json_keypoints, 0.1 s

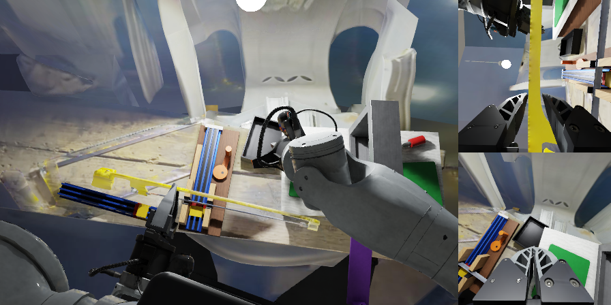R 375 20 132, 36 26 -90, 58 -81 0, 0. L 216 181 154, 100 5 -2, -2 -3 -100, 25. Camera 88 22 992, 27 10 -96, 35 -94 0
{"right": {"points": [331.8, -11.4, 239.4, 369.2, 27.9, 131.9, 380.9, 11.6, 131.9]}, "left": {"points": [96.1, 175.2, 156.3, 215.4, 180.6, 131.2, 216.3, 181.9, 176.5]}}

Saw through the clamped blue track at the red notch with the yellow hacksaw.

{"right": {"points": [331.8, -11.3, 239.5, 369.3, 28.0, 132.0, 380.9, 11.7, 132.0]}, "left": {"points": [97.1, 155.8, 154.7, 216.6, 162.2, 141.2, 217.2, 162.6, 161.2]}}
